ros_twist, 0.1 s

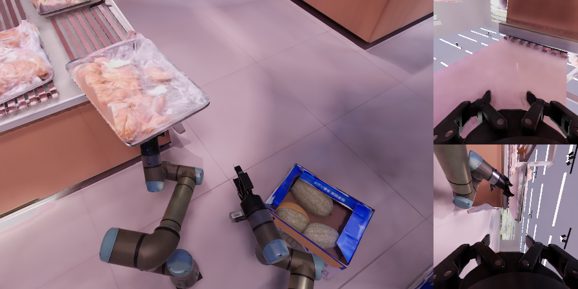R 309 345 674, 17 98 1, -2 -1 100, 87. L 133 746 726, 27 66 70, -88 46 -10, 88. Camera -21 -76 1600, 30 50 -82, 85 -52 -1

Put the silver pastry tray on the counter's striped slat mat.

right_twist: {linear: {x: 0.012, y: -0.036, z: -0.015}, angular: {x: -0.01, y: 0.04, z: 0.01}}
right_gripper: {position: 0.087}
left_twist: {linear: {x: -0.025, y: 0.131, z: -0.003}, angular: {x: 0.00, y: 0.00, z: 0.00}}
left_gripper: {position: 0.087}
